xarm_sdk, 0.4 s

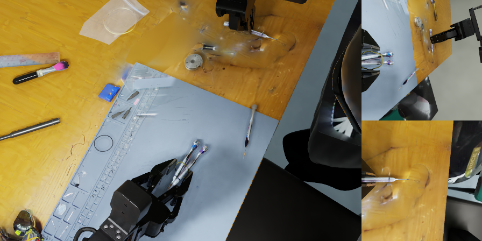R 350 -296 17, -23 -6 -97, -25 97 0, 6. L 293 11 27, -8 -93 -35, -100 9 0, 28. Camera 155 207 961, 19 -28 -94, -83 -56 0
right.set_servo_cartesian([350.3, -296.5, 17.0, -179.8, -13.8, -165.6])
right.set_gripper_position(50)
left.set_servo_cartesian([292.6, 11.2, 27.1, 179.2, -69.7, -94.3])
left.set_gripper_position(219)

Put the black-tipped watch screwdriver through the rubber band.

right.set_servo_cartesian([338.2, -260.2, 42.0, -179.9, -13.8, -184.8])
right.set_gripper_position(0)
left.set_servo_cartesian([292.6, 11.3, 27.0, 179.1, -69.8, -94.3])
left.set_gripper_position(136)
